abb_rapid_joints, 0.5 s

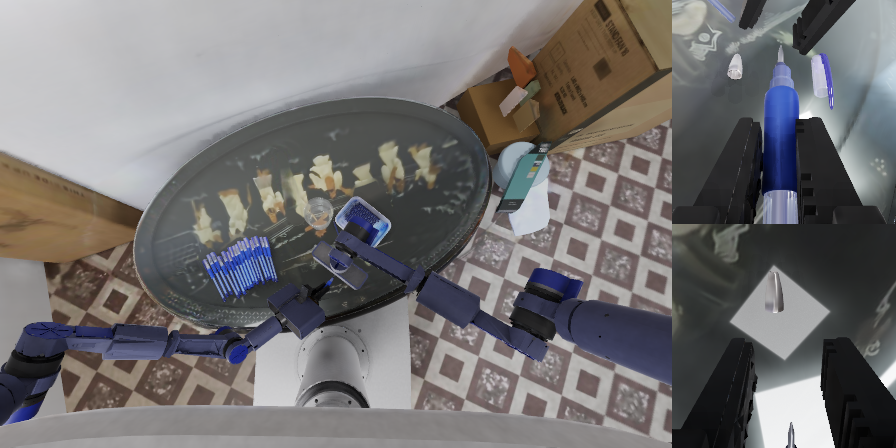R joints -57 98 30 -65 6 78 95, 279 -11 56, -1 0 -100, -58 -81 1, 19. L joints 54 74 21 -61 90 45 -166, 223 32 55, 55 -70 -45, -51 -71 49, 10. Base. Head 0 76. Camera 216 0 932, 22 0 -97, 2 -100 0
T_ROB_R: MoveAbsJ [-56.6,97.9,29.9,-65.0,5.8,77.6,94.8], vmax, fine, tool0;
T_ROB_R: g_MoveTo 19.2;
T_ROB_L: MoveAbsJ [54.1,74.0,20.6,-61.1,90.0,44.7,-165.7], vmax, fine, tool0;
T_ROB_L: g_MoveTo 9.5;
Set_base [0.0,0.0,0.0];
Set_head [0.0,75.9];

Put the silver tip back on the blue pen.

T_ROB_R: MoveAbsJ [-55.9,98.4,30.7,-62.1,6.0,75.8,93.8], vmax, fine, tool0;
T_ROB_R: g_MoveTo 21.2;
T_ROB_L: g_MoveTo 0.0;
